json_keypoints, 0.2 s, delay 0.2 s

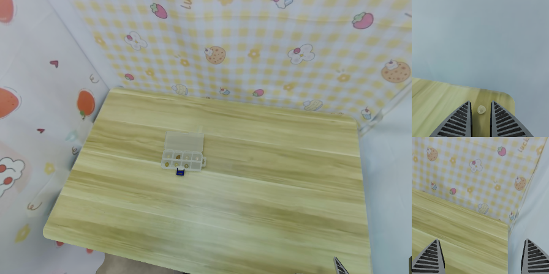R 370 -246 202, 94 3 -33, 13 -95 28, 118. L 292 -273 29, 15 -90 -41, -99 -16 0, 28. Camera 391 56 707, 41 10 -91, 10 -99 -7
{"right": {"points": [256.8, -249.2, 242.5, 360.9, -179.8, 183.0, 378.9, -311.2, 222.0]}, "left": {"points": [273.9, -164.6, 77.6, 268.4, -276.7, 28.9, 315.6, -268.9, 29.1]}}

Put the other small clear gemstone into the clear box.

{"left": {"points": [276.1, -179.1, 63.8, 273.3, -290.8, 15.2, 315.0, -283.8, 15.3]}}
